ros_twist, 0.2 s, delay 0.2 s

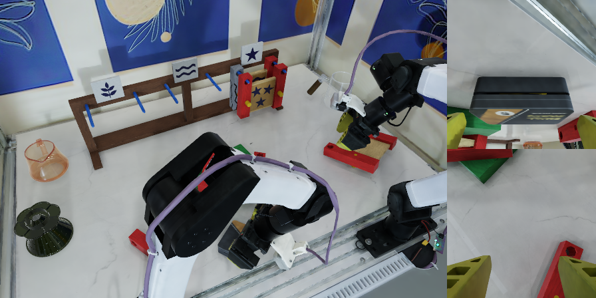R 226 -271 140, 33 44 -83, 77 -63 -3, 55. L 115 59 41, 37 30 -88, -60 80 3, 93. Camera -200 257 693, 65 -29 -70, -41 -91 0

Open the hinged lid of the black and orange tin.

right_twist: {linear: {x: 0.000, y: 0.000, z: 0.000}, angular: {x: 0.00, y: 0.00, z: 0.00}}
right_gripper: {position: 0.055}
left_twist: {linear: {x: 0.001, y: 0.003, z: -0.003}, angular: {x: 0.00, y: 0.00, z: 0.00}}
left_gripper: {position: 0.093}
